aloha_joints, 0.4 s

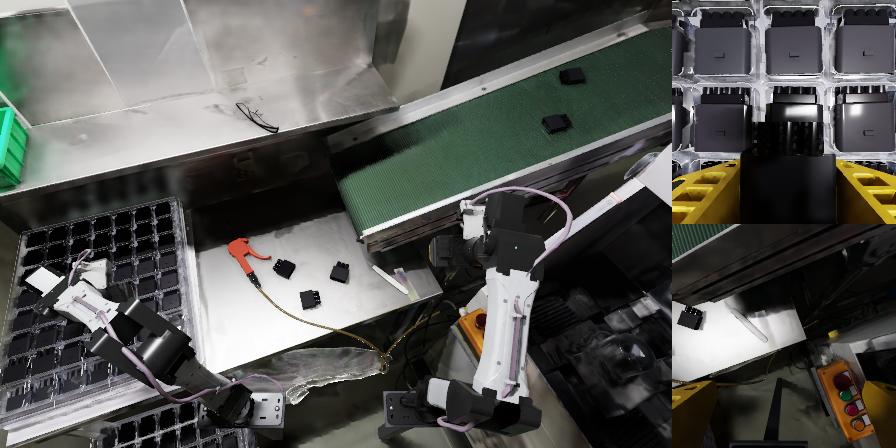R joints -13 76 99 -83 -5 -12, 274 -276 316, 50 -1 -87, 1 -100 2, 94. L joints 62 104 81 -47 19 39, 242 571 120, 43 15 -89, 33 -95 0, 49. Camera -117 21 983, 57 -2 -82, -1 -100 2
[1.078, 1.811, 1.422, -0.823, 0.329, 0.687, 0.53, -0.221, 1.326, 1.723, -1.455, -0.089, -0.208, 1.00]

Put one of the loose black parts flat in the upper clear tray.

[1.083, 1.818, 1.367, -0.760, 0.357, 0.691, 0.08, -0.221, 1.326, 1.723, -1.455, -0.089, -0.208, 1.00]
